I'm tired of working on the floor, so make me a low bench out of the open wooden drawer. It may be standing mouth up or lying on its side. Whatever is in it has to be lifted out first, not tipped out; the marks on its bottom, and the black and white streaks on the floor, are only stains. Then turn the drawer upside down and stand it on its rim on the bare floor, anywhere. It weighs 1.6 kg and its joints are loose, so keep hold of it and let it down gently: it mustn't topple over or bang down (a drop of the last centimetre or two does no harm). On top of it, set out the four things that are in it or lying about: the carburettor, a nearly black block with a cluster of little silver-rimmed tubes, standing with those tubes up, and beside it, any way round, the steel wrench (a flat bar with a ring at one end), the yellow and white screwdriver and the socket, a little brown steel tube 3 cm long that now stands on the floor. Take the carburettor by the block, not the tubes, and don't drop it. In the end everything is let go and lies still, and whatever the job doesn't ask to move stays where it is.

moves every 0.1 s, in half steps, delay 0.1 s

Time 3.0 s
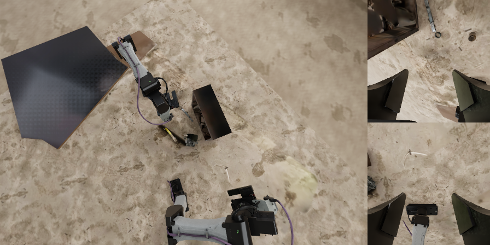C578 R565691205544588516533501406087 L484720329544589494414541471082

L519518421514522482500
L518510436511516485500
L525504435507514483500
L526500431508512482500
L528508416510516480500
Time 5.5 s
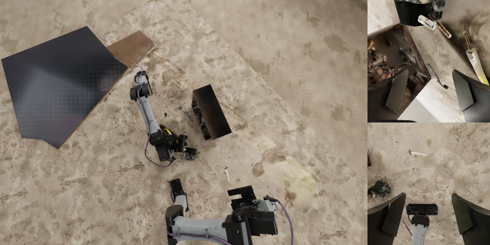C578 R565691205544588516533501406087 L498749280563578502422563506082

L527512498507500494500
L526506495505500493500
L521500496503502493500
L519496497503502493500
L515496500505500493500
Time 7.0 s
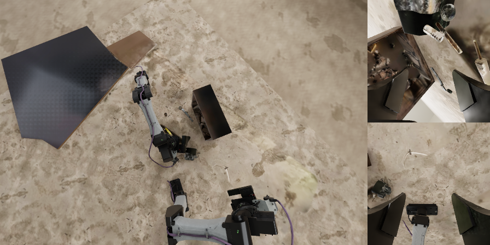C578 R565691205544588516533501406087 L502751280566575504425565507082

hold
L500502500490500509500
L501504498482498517500
L504508495470498526500
L505508493460498533500
L502500486451500536500
L500482474441502534500
L499470461433504531500
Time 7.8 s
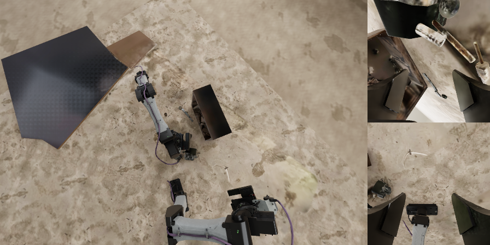C578 R565691205544588516533501406087 L505758283553585500415553500082

L498468454429504529500
L499472450429506529500
L499474450429508529500
L500472448428508529500
L501466446425510525500
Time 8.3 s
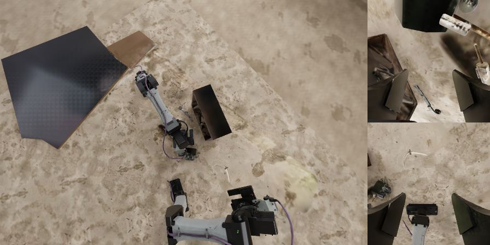C578 R565691205544588516533501406087 L507760283537590476407535486082

L500460442424512523500
L501454440422516522500
L503448436421518519500
L504444437420520517500
L504442439419524512500
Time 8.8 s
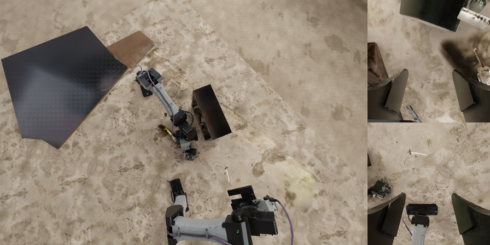C578 R565691205544588516533501406087 L509764282523583449403514480082

L501444440422528511500
L499446444423532507500
L499448445426532506500
L494452452440528503500
L490466457446530504500
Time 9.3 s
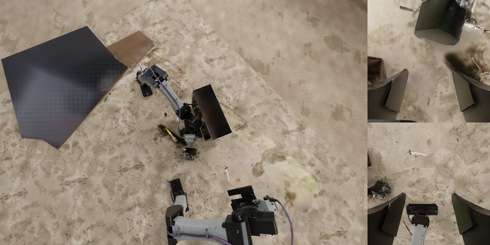C578 R565691205544588516533501406087 L513762278512562422401502486082

L485476463450534505500
L484482470455532505500
L487482479456532506500
L487476479458532502500
L482468480463528500500
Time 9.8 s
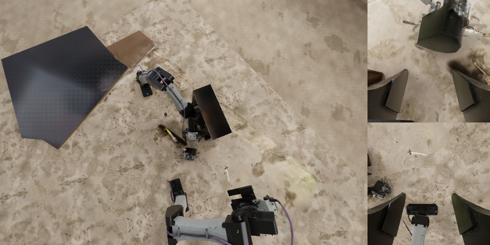C578 R565691205544588516533501406087 L516763275502546411400498497082

L480466481472522499500
L479462483477518499500
L480466485480516501500
L480470485482514501500
L481472488484512502500
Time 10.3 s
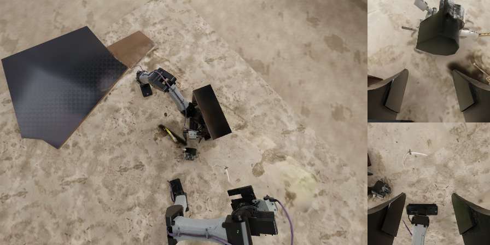C578 R565691205544588516533501406087 L515762273497539408400498503082

L484476491487512501500
L485484494489510500500
L488490497493506501500
L493498501
L497500503
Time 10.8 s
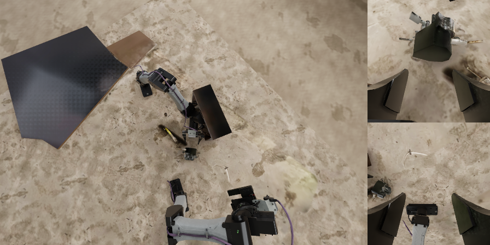C578 R565691205544588516533501406087 L514759272492532406400498508082

hold
hold
hold
L502500496503498499492
L499498491503498499492
L498498484503500499507
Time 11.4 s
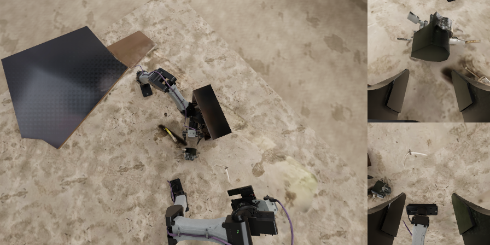C578 R565691205544588516533501406087 L513759272491532406400498508077

L500496478503498499511
L500498474503498499507
L501502466
L503504460
L507508457
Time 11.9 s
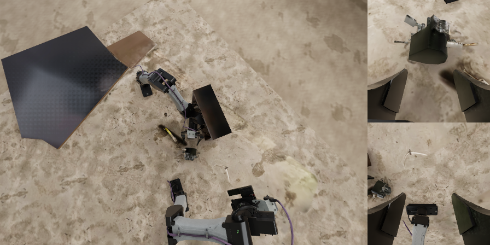C578 R565691205544588516533501406087 L512759270490531406400497510085

L509510458502494496500
L511508457502494496500
L513506458500494496500
L515502459500494496500
L515500463500494494500
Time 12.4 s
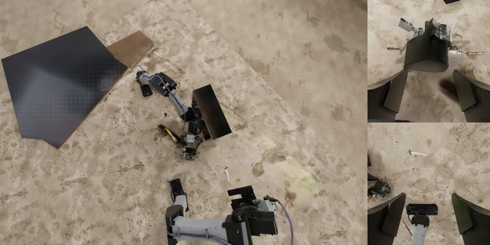C578 R565691205544588516533501406087 L511762265489532406401495510085

L514498465500494494500
L514496471500494494500
L514496477500496494500
R476508516503504493500 L512496481500496496500
R453518530508506486500 L514496482500496496500
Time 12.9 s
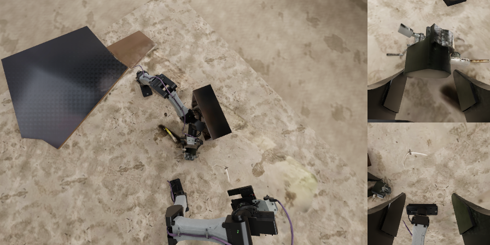C578 R564692205544588516533501406087 L511762262490532406401496510085

R449512533509506484500 L511498483500496496500
R451494536515508474500 L511498483500496494460
R456492538519510469500 L510496487500496496460
R447510545521510470500 L506498492502496496460
R468500535516510476500 L507498494500498496460
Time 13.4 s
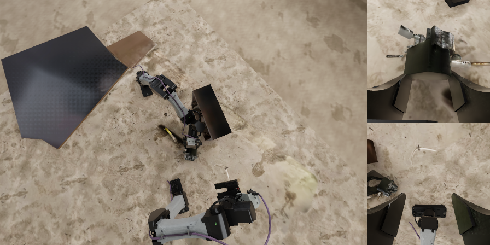C578 R551697212549585521534504406087 L512762260491532406400496508065

R473496534521510474500 L506498496500498496460
R471500538525508476500 L503498497500500496460
R452512547529502477500 L503498499
R445504549536500476500
R449500550540498476500
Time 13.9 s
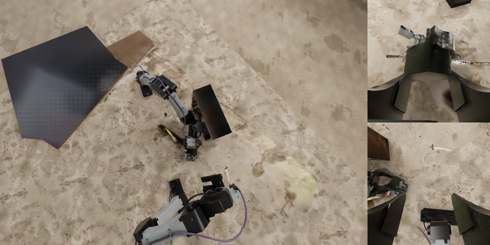C578 R539702220556576532537511408087 L512762260492532406400497507065

R463498543538500481500
R462498545540498486500
R460498550544494488500
R470498542536496491500
R467494543540494493500 L493474497
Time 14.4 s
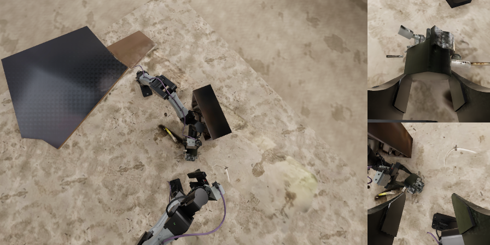C578 R526707228556564552548526416087 L512762260492532406400498508065

R463492548545492495500 L484450496
R450498553552486500500 L475426498497498501490
R445496555554484505500 L462402502496496500490
R452488554554488510500 L452382517489494500490
R452486554554488511500 L447362530479492498490
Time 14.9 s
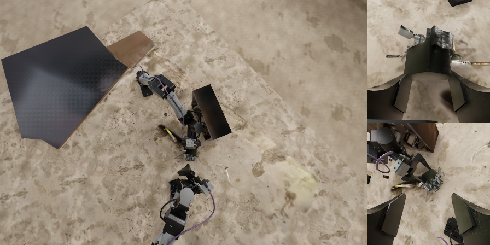C578 R514712236546552572558543431087 L510762260495536407400498505065

R469478543546496510500 L464362524476494496490
R472476542544496514500 L474352526464490492490
R469474543545496516500 L476348531457486489490
R471478540541496515500 L474356532457488489490
R462478540543494518500 L475348535453488487490
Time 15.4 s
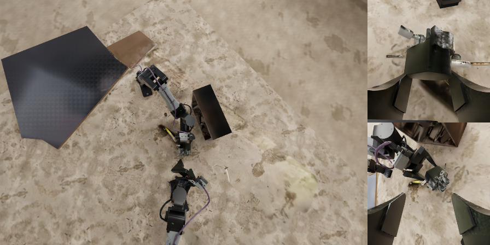C578 R504716243533541585560560447087 L500754269500535406400494497065

R481468529535500514500 L492356514455492484490
R475470533538498518500 L486352524453490483490
R481468531536500517500 L488358523455490484490
R470478537538496522500 L483360532454490485490
R464478539538494524500 L486360529454492485490
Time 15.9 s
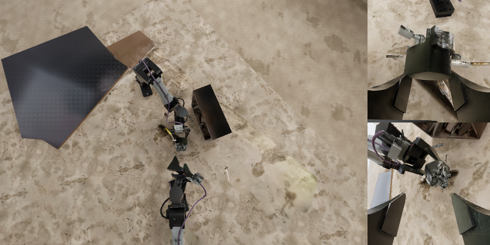C578 R497719248524533591557571459087 L495747276507525404401494491065

R467476538538496524500 L491364527455492484490
R476466531535498521500 L495372522459494483490
R487462531532502517500 L499384513464496483490
R496462531529504514500 L501394507467498484490
R497470529526502511500 L502402505471498486490
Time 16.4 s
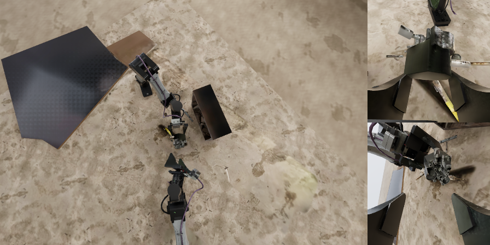C578 R492721254517526595551580469087 L493741279511517402401494487065

R496478526520502508500 L500406506473498487490
R496480526518500508500 L501408507474500485490
R495480524516500509500 L500408506474500485490
R495482524516498509500 L501410503475500483490
R492480520516498509500 L501422498478502485490
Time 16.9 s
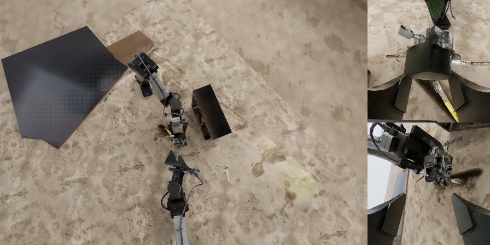C578 R491722257517522596548583472087 L493737280513513402401493486065

R494478515515498506500 L499446497484502487490
R494474510515498506500 L499472497490502492490
R494474508513498505500 L498492499
R495478507511498505500
R495480507511498505500 L497506501
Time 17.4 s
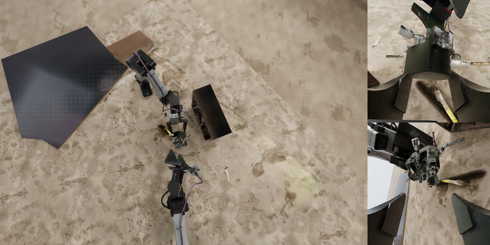C578 R491722259517520596547584474087 L493728280514503401401498486065

R496484505509498504500 L500506500
R497490503506498502500 L500506500
R497494501 L500504500
L500504500
L500504500
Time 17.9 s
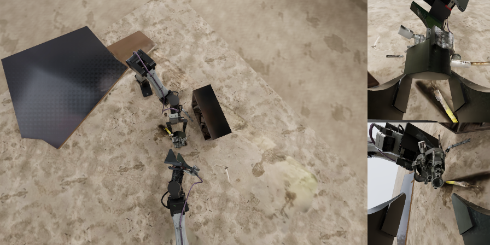C578 R490720260516516597546586478087 L493728280513503401401498487065

L500504500
L500504500
L500504500
L500504500
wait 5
R507504520500496496500
R516508541497494492500
R517512563497492492500
R503504571501488492500
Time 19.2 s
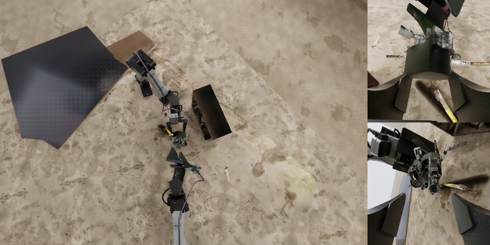C578 R494722263518520596546585474087 L493728280513503401401498487065

R492480555512486492500
R492460551520488493500
R497452549522492494500
R499458549519494495500
R498464540515496495500
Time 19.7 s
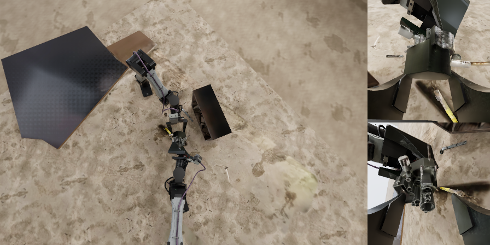C578 R494728272514524596548584473087 L493728280513503401401498487065

R500456537516496493500
R503456534513498495500 L502496496
R505456535513500495500 L502496496
R505460530513500495500 L502496496
R505462530513500495500 L502496496
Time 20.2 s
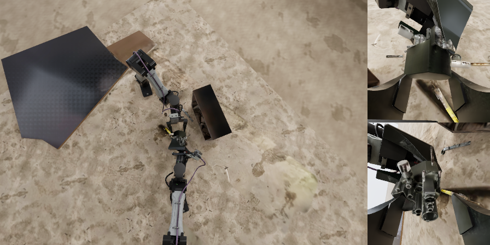C578 R494729277512523597548584474087 L493729281514504401401498486065

R507464531511500494500 L502494496
R507464531511500494500 L502496496
R505464524511500494500 L502494496
R503464519511500494500 L502494496
R502464516510500496500 L502496496
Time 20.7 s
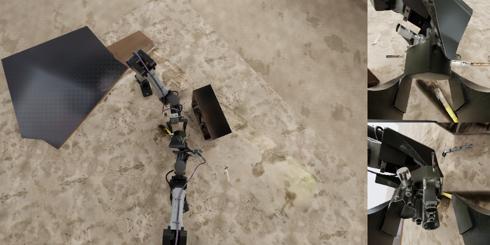C578 R494729280512523597548584474087 L493729281514504401401498486065

R502466516510500496500 L502496496
R503466514509500495460 L502496496
R503468514509500495460
R504480510504502495460
R505484509503502497460
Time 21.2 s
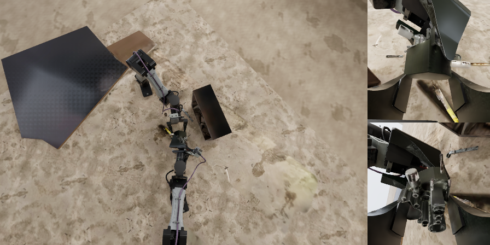C578 R494726281511520597549584478067 L494729281514504401401499485065

R506486507503502497460
R506486507503502497460
R506486507
R504486506
R504486506
R504486506
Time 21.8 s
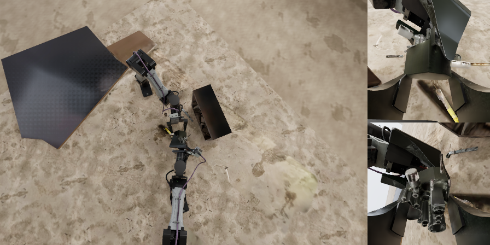C578 R494726281511520597549584478067 L494729281515504401401499485065

R504486506
R504486506
R504486506
R504486506
R504486506 L496500498
R504486506
R504486506 L497502501501502503522
R504486506 L496506505501502503522
R504486506 L495510517501502503520
R503470508511502500490 L487536536507502509500
R504456510517502501490 L482550560512502513500
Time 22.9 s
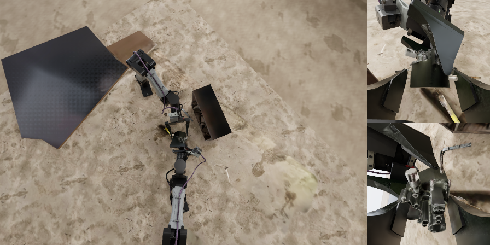C578 R494730280511525596551582473067 L495723279513497401401504487086

R502456510517502501490 L479558582515500517500
R501462507514502502490 L479564582521490524500
R501466507513502501490 L481566568527484529500
R502480494500500494490 L481576561538476535500
R502494484488496487490 L488600566549468544500
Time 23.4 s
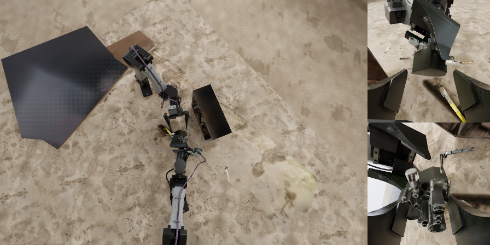C578 R495727281512522597551583475067 L494721289516496401401506484086

R503514471472494478490 L492626572559460550500
R503532473471494481490 L489634563554468548500
R502550475470496488490 L485636552547478543500
R503568467461494484490 L486638559551474545500
R502572458451490478490 L486632570558470543500
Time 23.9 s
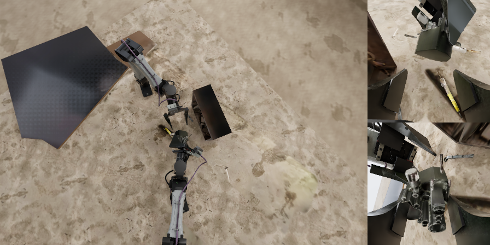C578 R496723280513524596558577474067 L495722294529511405404499471086

R504568450446488473490 L489626580564464544500
R503564445443484470490 L491618585568464539460
R504570439441480469490 L494616588571464538460
R503580434437478470490 L493620595575466538472
R503584430433476473490 L490622602577466538494
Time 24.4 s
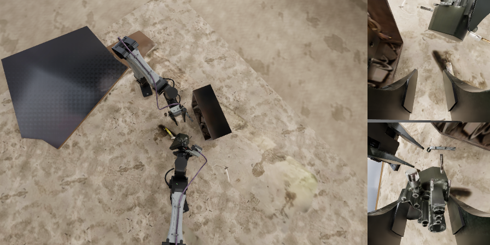C578 R498727275513542590572558462067 L498730300542535417411497454046

R500586426433474474490 L489620606578468537500
R500588426430472475490 L485622609581470535500
R495582433441476485490 L476618594566478534500
R495584429441474486490 L475622598571478533500
R495582424439472486490 L476620605572478534500
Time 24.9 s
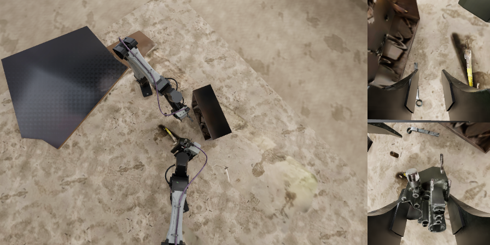C578 R500733269514561578584535458067 L503735308551558436420505441042

R493580422433468485490 L480610602573480532500
R492580419430464486490 L478602601569482531500
R492582410429462488490 L466592592558486528500
R491582406428462490490 L459584583547490528500
R489572411437468496490 L457574573539494525500
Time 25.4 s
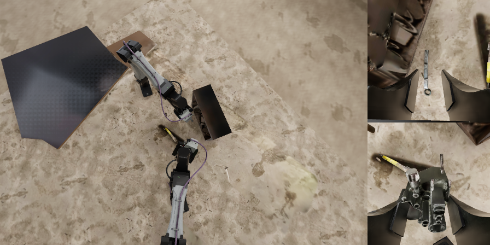C578 R502739264512576564592515465067 L507741314553572455425515436042

R486566412440470499490 L458570565535494525500
R486560414445474501490 L460568561533494525500
R486558414445474501490 L459566559531496524500
R486558414446476504490 L460560555529496523500
R484552418450482505490 L463548548524498521500
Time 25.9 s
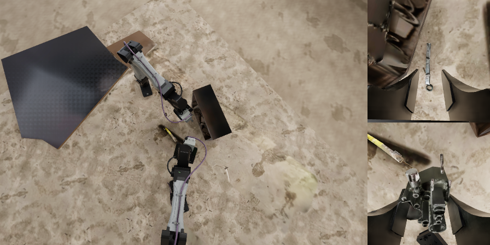C578 R503744260511585552597503475067 L506745317551577461426517435042

R484550418452482506490 L466540540518498518500
R482548417452482506490 L470532531514500514500
R483550415448480506490 L476524522509500510500
R483550415449484507490 L482518517506500507500
R482546417453486509490 L491508507
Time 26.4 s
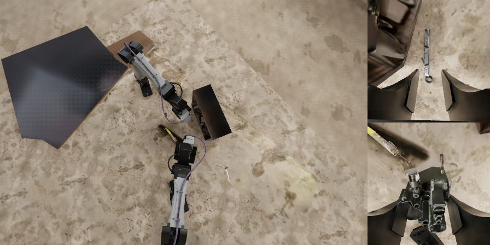C578 R504746258510588546598499482067 L502750322546583468425517437042

R482540419457490510490
R481538421459492509490
R478538422461492510490
R478538422461492510490
R480536423461494510490
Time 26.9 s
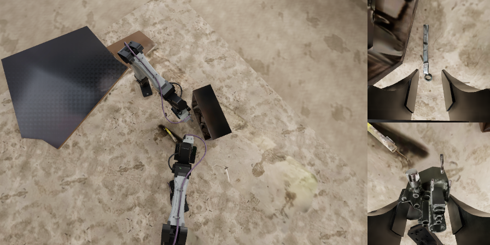C578 R503747257509590543599498484067 L501751323545584469424517437042

R484532429464496509490 L503496499
R487526436469498507490 L503496499
R492518447477500503490 L503496499
R494514456481500503490 L502496496
R497512466486500503490 L502496496
